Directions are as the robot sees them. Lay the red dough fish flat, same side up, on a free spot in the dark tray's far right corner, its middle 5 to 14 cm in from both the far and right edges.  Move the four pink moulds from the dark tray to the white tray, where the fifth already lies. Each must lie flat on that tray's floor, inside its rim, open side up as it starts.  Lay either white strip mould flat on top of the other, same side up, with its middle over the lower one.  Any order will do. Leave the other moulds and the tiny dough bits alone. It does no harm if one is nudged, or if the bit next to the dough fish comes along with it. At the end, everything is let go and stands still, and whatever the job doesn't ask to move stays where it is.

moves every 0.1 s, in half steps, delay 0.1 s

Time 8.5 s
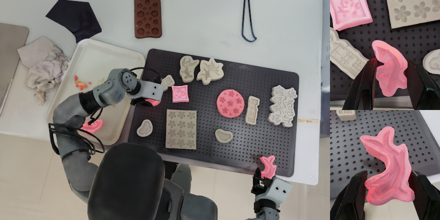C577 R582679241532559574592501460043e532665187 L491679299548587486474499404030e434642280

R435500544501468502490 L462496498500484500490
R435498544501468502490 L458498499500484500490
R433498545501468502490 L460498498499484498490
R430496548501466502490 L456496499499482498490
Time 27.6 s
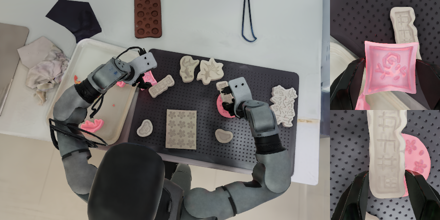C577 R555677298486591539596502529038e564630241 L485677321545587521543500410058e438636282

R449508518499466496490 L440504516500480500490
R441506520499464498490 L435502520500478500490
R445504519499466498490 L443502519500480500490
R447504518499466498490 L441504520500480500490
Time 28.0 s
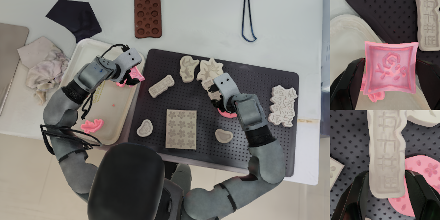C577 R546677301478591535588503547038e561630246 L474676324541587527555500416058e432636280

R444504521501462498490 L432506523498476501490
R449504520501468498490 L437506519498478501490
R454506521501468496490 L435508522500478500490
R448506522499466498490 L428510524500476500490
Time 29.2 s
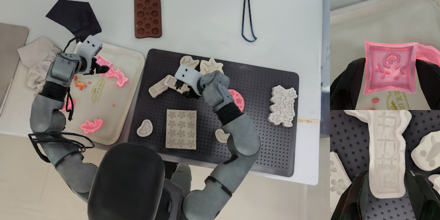C577 R519679311461590518549504587038e548631261 L445677335531586541581499442058e425635276

R449506524501464498490 L447538510497484505490
R456504522503470497490 L462532506499488502490
R468508519503474495490 L470532504499492502490
R471512516503476495490 L476532502499494502490
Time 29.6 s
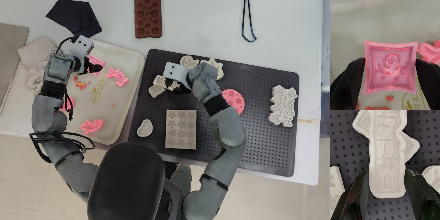C577 R511680314458590512533503594038e541632265 L438681337527586543586499448058e426636276

R465514516501474498490 L476534502499494504490
R479510514501482498490 L481526499499496504490
R490514509503490495490 L485522498
R499516504503496495490 L489522499
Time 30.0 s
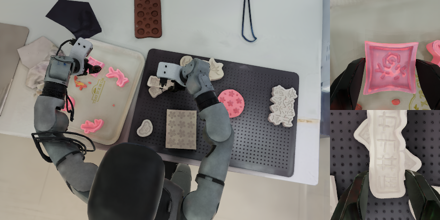C577 R506682316457590507522503597038e534634268 L436685338526586543587499450058e426638276

R498518501 L491522498
R498522499 L493522498
R496522499 L491520496
R496522499 L491520496
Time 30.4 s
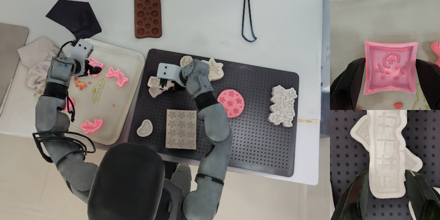C577 R506685316457590507522503597038e534635268 L435687338525586544587500450058e426639276

R496518499 L493518496
R498514499 L493514496
R498508499 L493510496
R498506499 L493510496
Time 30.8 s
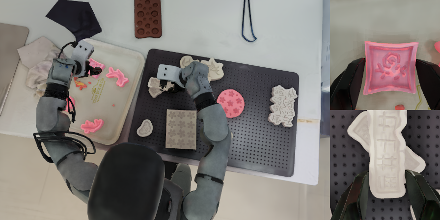C577 R506687316457590507522503597038e533636268 L435689338525586544587500450058e426640276

R496506499 L493510496
R496506499 L493508496
R498506499 L495506497
L496504499
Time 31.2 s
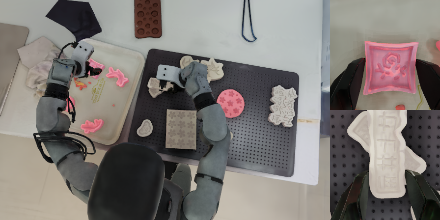C577 R506687316457590507522502598038e533636268 L435690338525587544587500450058e426640276

L496504499
hold
hold
hold
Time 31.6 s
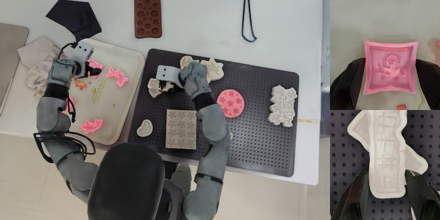C577 R506688316458591507521502598038e533636268 L434690338525587544587500451058e426640276

R498498501500500500518 L499500498498500501524
R498498501500500500518 L499500498498500501524
R498498501500500500514 L500500500500500500518
hold
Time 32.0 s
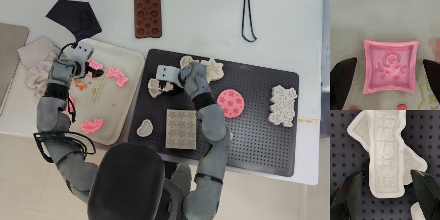C577 R506688316458591507521502598054e533636268 L434690338524587543587500451079e426640276

hold
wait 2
R500490500 L500480500
R502480499 L500462500
R507472496 L497442495496504501500
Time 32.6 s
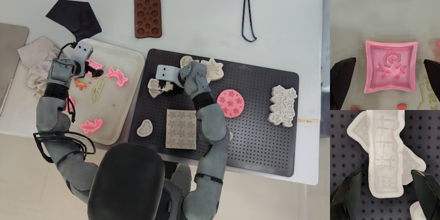C577 R506687317459591508521502598055e533636268 L434688338524587544587500451080e426639276

R511470493 L493436488493508504500
R517470487498498499500 L484460477486518510468
R523470486498500499500 L476488471479528516468
R540476479497504497513 L475504469478536518480
